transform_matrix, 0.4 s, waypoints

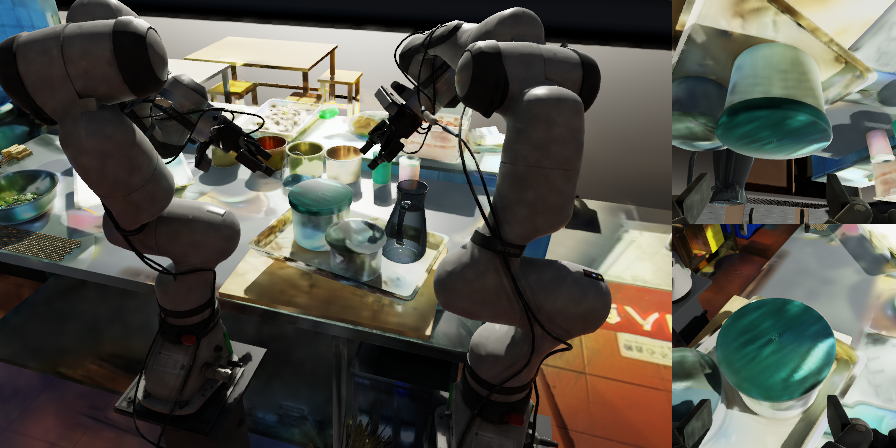R 524 70 283, -32 62 -71, 89 46 1, 89. L 412 288 290, 35 -66 -66, 89 46 1, 89. Camera -651 -212 865, 80 25 -54, 29 -96 0
right matrix: -0.338 0.885 -0.319 0.524 0.630 0.465 0.623 0.070 0.700 0.009 -0.714 0.283; gripper: 0.089
left matrix: -0.303 0.885 0.353 0.412 0.585 0.465 -0.664 0.288 -0.752 0.005 -0.659 0.290; gripper: 0.089

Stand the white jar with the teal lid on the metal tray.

right matrix: -0.336 0.884 -0.325 0.529 0.626 0.468 0.624 0.073 0.703 0.006 -0.711 0.283
left matrix: -0.308 0.885 0.348 0.414 0.587 0.465 -0.663 0.288 -0.749 0.001 -0.663 0.288
